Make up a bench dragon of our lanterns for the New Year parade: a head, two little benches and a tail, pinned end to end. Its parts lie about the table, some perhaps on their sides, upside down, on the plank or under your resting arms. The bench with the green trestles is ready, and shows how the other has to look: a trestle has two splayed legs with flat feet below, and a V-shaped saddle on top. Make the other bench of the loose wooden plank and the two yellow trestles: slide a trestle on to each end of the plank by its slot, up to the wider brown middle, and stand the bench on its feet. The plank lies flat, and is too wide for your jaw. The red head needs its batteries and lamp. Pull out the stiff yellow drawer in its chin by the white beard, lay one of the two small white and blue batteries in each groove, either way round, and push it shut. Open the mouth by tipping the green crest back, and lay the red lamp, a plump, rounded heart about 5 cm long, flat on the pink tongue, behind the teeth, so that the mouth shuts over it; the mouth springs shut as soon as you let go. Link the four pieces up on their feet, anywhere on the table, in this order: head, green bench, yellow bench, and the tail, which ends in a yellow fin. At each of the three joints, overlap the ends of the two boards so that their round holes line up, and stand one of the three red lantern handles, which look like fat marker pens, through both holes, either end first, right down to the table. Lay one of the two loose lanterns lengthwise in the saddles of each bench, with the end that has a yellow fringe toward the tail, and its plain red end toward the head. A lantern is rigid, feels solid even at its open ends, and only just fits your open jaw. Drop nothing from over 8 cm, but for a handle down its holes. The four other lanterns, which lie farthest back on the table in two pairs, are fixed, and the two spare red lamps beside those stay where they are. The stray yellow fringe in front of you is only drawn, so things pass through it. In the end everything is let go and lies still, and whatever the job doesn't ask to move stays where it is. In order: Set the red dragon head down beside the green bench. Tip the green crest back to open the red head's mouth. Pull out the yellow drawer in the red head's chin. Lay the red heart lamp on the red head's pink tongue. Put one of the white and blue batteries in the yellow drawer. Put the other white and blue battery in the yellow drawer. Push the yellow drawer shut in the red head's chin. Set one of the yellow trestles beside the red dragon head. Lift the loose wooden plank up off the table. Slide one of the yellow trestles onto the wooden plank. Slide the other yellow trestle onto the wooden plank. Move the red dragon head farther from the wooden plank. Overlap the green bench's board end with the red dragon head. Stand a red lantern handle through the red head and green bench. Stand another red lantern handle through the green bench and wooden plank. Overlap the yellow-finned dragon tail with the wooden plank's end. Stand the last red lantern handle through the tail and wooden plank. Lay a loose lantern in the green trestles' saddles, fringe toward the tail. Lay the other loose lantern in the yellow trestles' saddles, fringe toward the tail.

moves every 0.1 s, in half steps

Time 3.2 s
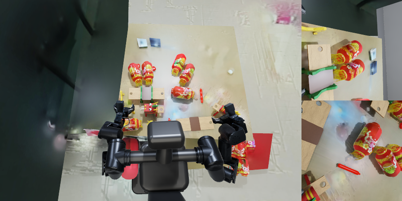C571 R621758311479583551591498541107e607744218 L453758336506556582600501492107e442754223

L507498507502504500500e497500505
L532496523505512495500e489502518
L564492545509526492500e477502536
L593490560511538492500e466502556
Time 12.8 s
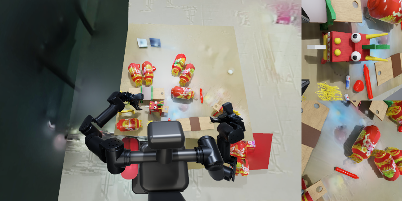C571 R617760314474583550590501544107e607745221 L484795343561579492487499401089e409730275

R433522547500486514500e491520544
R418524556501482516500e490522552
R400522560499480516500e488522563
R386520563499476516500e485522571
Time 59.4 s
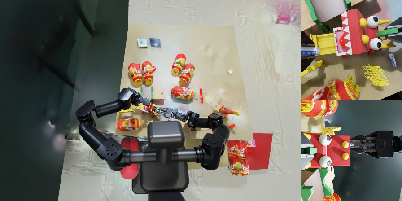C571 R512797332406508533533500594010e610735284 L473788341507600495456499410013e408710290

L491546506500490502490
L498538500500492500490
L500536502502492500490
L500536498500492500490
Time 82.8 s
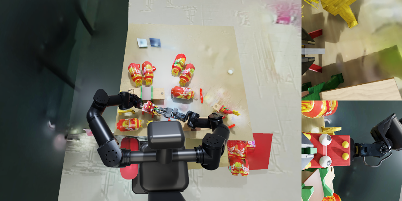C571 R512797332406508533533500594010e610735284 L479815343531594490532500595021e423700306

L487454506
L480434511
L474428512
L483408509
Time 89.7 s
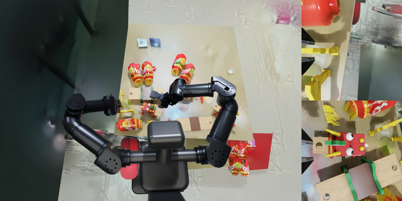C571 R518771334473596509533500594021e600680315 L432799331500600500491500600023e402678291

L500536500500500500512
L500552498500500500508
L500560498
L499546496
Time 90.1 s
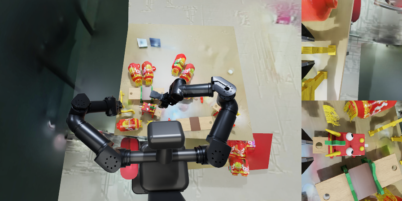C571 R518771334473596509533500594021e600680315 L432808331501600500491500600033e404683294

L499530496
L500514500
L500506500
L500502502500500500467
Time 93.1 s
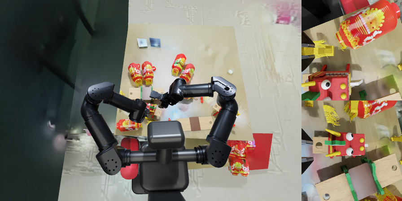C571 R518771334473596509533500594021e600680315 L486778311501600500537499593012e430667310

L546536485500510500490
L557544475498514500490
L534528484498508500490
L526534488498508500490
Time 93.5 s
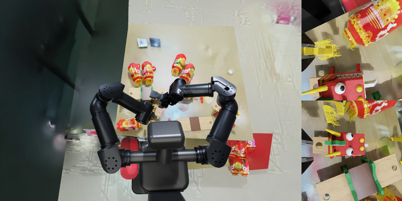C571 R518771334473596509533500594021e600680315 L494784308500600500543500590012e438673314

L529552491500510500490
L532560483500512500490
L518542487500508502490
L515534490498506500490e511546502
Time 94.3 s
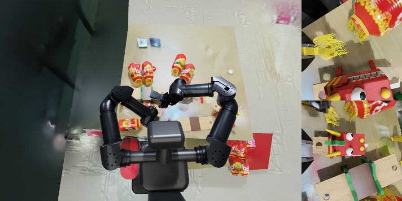C571 R518771334473596509533500594021e600680315 L503799306501600500553500585012e448688316

L504518497e500528498
L506516497500504500490e495530497
L505514495
L504512497
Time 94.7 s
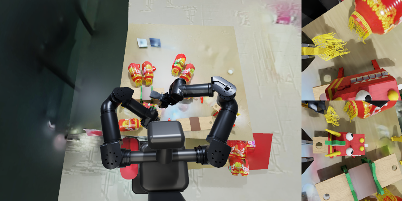C571 R518771334473596509533500594021e600680315 L504803305501600500555500584012e448692316

L504512499500502502490
L502510500
L500506500e491520495
Le487518496
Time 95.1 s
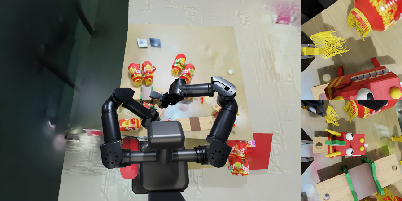C571 R518771334473596509533500594021e600680315 L504804305500600500556500583012e449694316

L499502494
hold
hold
hold
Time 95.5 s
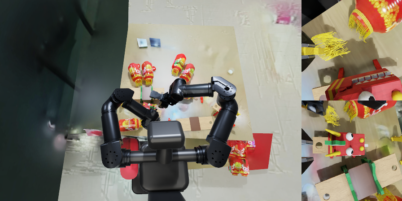C571 R518771334473596509533500594021e600680315 L504804305500600500556500583012e448696315

L498516500
L500534500
L500536498
L500526498e495530493
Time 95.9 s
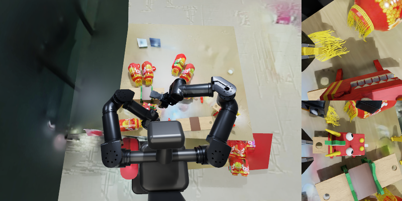C571 R518771334473596509533500594021e600680315 L504809305500600500556500583012e449699315

L500512500e491522493
L499506496
L502502500500500500514
L500502502500500500514
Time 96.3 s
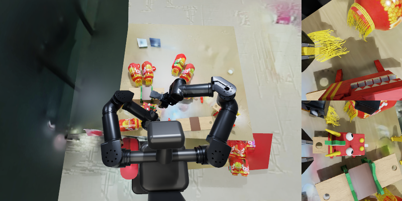C571 R518771334473596509533500594021e600680315 L504810305500600500556500583018e448701314

L498500500500500500512
L500500500
hold
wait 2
L500480500
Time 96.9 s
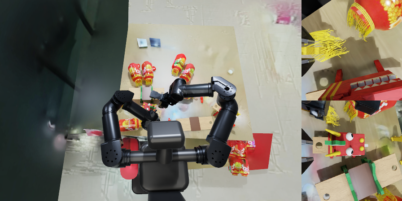C571 R518771334473596509533500594021e600680315 L504810305500600500556500583025e448701314

L500458500
L501440504
L501436504
L503426504e478466501
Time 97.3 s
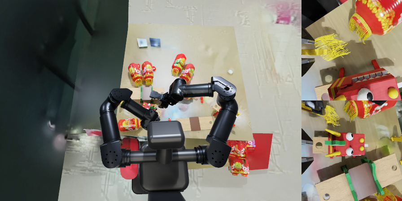C571 R518771334473596509533500594021e600680315 L504800304500600499556501583025e446695315

L503420504e476464500
L505450505
L505482505
hold
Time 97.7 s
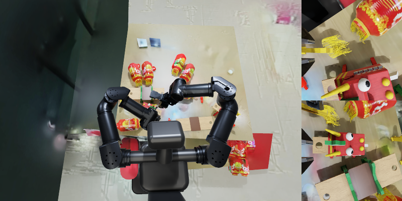C571 R518771334473596509533500594021e600680315 L504791305500600500556500583025e443691315

hold
R502504502498504500500e500504500
R509518505493516497500e500518500
R522540509487530494500e502538500
R535564505478542491500e504558497
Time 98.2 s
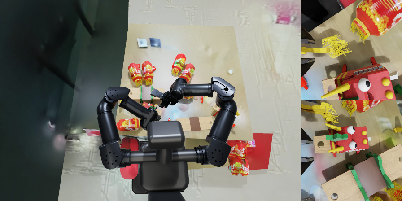C571 R521776336477597507547504588021e600685315 L504790305500600500556500583025e443691315

R548582496474552488500e505572493
R562596484467558483500e506584487
R574606468460560478500e507590481
R583608450457560474500e506594473
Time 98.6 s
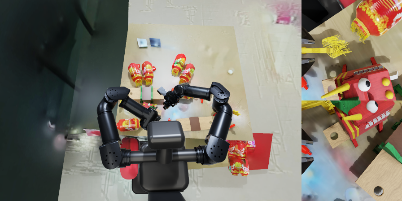C571 R534793333491599491580513559021e601700312 L504790305500600500556500583025e443691315

R589606433455558471500e507592467
R588598419453554471500e506588463
R583586414453548473500e506580459
R575572413455540475500e504570459
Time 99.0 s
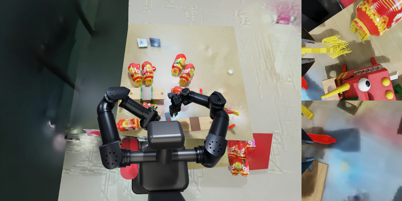C571 R552811318502592461597507521021e602716306 L504790305500600500556500583025e443691315

R564556421462532480500e504558463
R546540436473522484500e505542469
R528524459484512490500e503524481
R509510482493506497500e501510492
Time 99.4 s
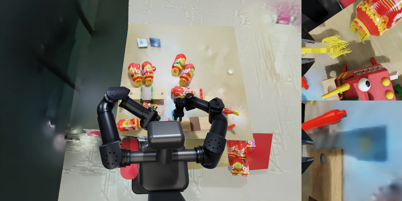C571 R560817308504584446600500507021e603723301 L504790305500600500556500583025e443691315

R503502495
hold
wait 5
R501512494
R502522488
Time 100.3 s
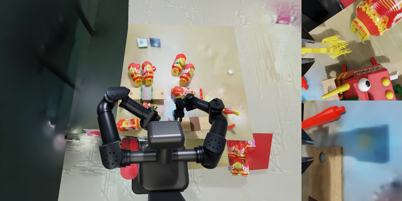C571 R561819307504584446600500506021e603724300 L504790305500600500556500583025e443691315

R501524482
R499524480
R498516488
R496516488
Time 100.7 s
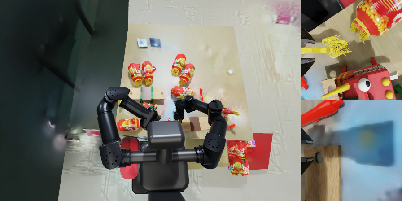C571 R561823304504584446600499506021e602726299 L504790305500600500556500583025e443691315

R498520486
R499524482
R498516488
R496512490
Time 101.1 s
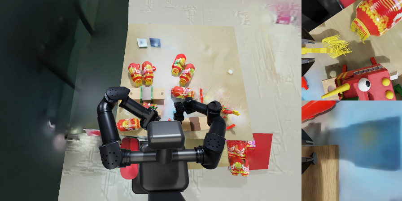C571 R561827302504584446600500506021e602728298 L504790305500600500556500583025e443691315

R496514490
R497510492
R497502496
R498500500500500500478
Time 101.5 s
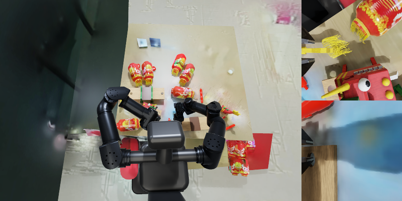C571 R561828301504584446600500506021e601729297 L504790305500600500556500583025e443691315

R498500500500500500478
R498500500500498500489
R498500500500498500490
R498500500500500500490
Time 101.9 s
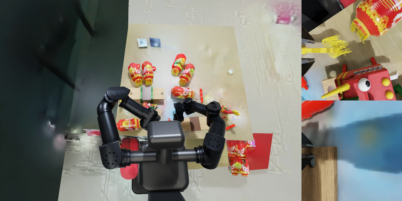C571 R561828301504584446600500506010e601728298 L504790305500600500556500583025e443691315

R500500500500500500490
R494486511499504506490
R487472522500508510490
R484454539501512516490
R484442549501514520490
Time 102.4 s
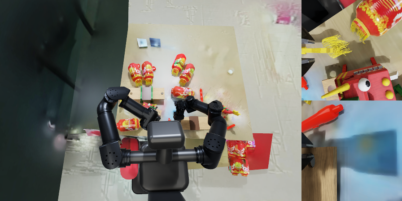C571 R559823304496583445600506502011e603727298 L504790305500600500556500583025e443691315

R483438555501518520490
R484438555503518520490
R493438556503516520490
R497436555503516522490
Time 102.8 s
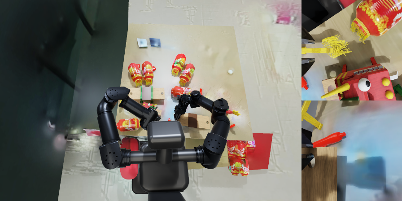C571 R555809315474581447597523488011e607721300 L504790305500600500556500583025e443691315

R499438557505518521490
R499438557505520521490
R505436556505520521490
R510434553507518521490
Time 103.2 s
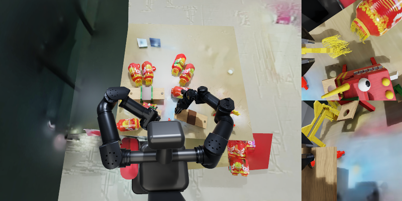C571 R554797326455577455589538477011e611717299 L504790305500600500556500583025e443691315

R514436552510518523490
R516436552508520523490
R511460533504512514490
R506486513
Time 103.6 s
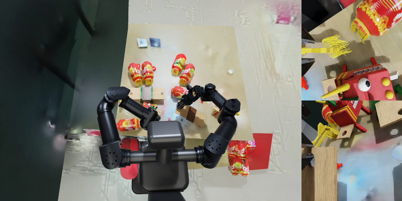C571 R556788333442573463582549470011e615715298 L504790305500600500556500583025e443691315

R500496502
R500496502
R500496502
R500496502
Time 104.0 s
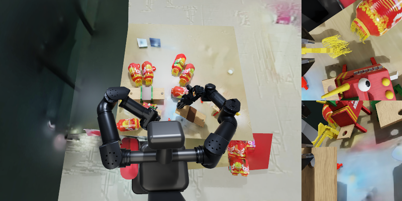C571 R557788333442573463581550470010e615715298 L504790305500600500556500583025e443691315

hold
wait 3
L505502491497498496500e496506499
L523508468490496489500e491520495
L550512435478494479500e489540492
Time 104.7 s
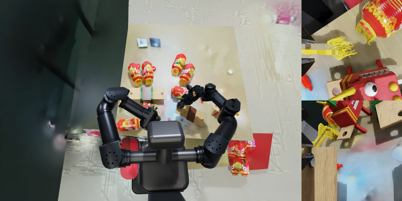C571 R556787333442572463581550470010e615714298 L508791300506600495555501584025e441694314

L576510407469490469500e481560485
L596500392461484460500e476576477
L613484383454476453500e472588466
L624462387449466449500e468596454
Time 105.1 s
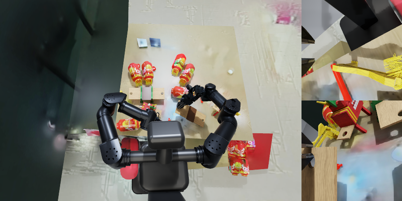C571 R556787333442572463581550470010e615714298 L529789278538588470545511589025e437708309

L627438405445458448500e467602443
L623420434443450446500e462602429
L609412472441438451500e460596417
L585416511440430457500e459590407
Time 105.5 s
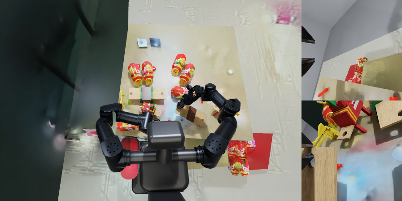C571 R556787333442572463581550470010e615714298 L554771268579551465517536592025e429727295

L559430549440426465500e460578399
L529454578439424473500e461568395
L500484599443424483500e463554395
L470516604446426490500e465540396
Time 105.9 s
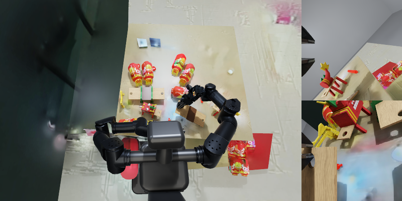C571 R556787333442572463581550470010e615714298 L559761285596527499481571568025e422739275

L449540597449430496500e466528402
L434560581452436502500e470518412
L429568564459446507500e476510423
L432566545467458507500e480504438
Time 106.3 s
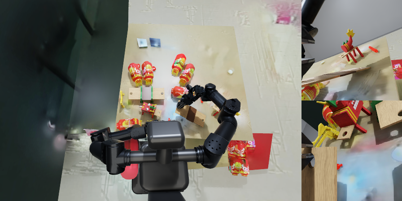C571 R556787333442572463581550470010e615714298 L546771302589532531459586529025e416743259

L444552531475470506500e485500454
L464536514485482504500e491500471
L485516506494492503500e496500488
L496508501
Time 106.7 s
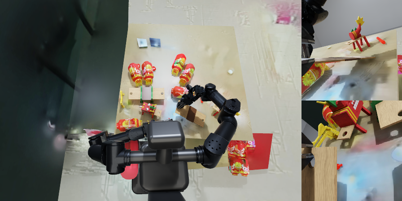C571 R556787333442572463581550470010e615714298 L540777305585538537454587517025e415743254

L498504500
L498504500
L498504500
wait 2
L522520509
L544536519
L554538522
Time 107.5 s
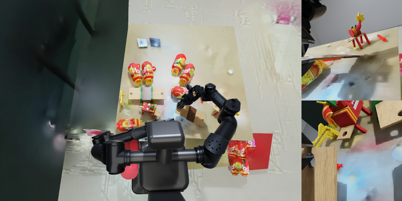C571 R556787333442572463581550470010e615714298 L544781307584538538453587516025e419746255

L554538522500500498506
L554540522500500500506
L550536520
L532520513
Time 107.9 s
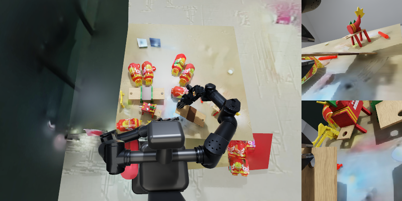C571 R556787333442572463581550470010e615714298 L555790311584538538453587515031e431751259

L526516510
L526518512
L528516510
L522514509
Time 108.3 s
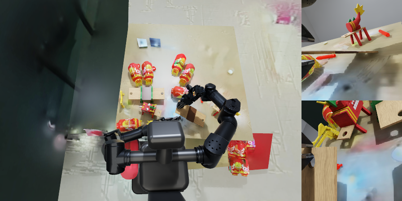C571 R556787333442572463581550470010e615714298 L559794314584538538453587515031e436753260

L517510505
L515508506
L515506504
L513506504
